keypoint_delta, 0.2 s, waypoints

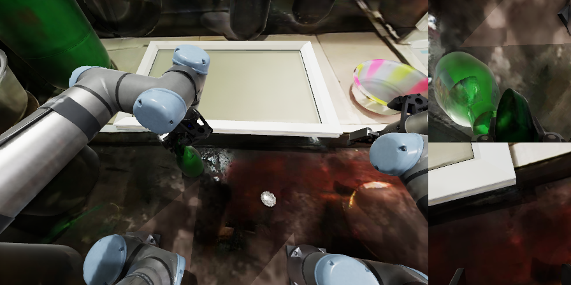R 468 520 265, -4 97 24, 96 11 -26, 88. L -150 506 271, -32 94 -15, -70 -34 -63, 34. Camera 754, -4 87 49, 100 4 0

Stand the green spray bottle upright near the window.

R400513449502507485507498501 L500505500524511522477488479
